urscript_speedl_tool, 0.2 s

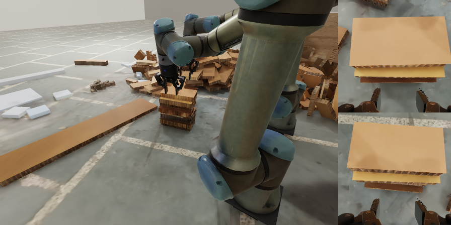R 90 350 987, -11 95 -31, -95 -1 31, 50. L 11 352 785, 10 95 31, 93 2 -37, 51. Camera 604, 0 51 86, 100 0 0

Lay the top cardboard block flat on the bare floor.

speedl(in_tool([0.006, 0.012, 0.012, -0.01, 0.07, 0.08]), a=5) # right
rq_move(108) # right
speedl(in_tool([0.011, 0.000, 0.015, -0.03, 0.05, -0.07]), a=5) # left
rq_move(109) # left
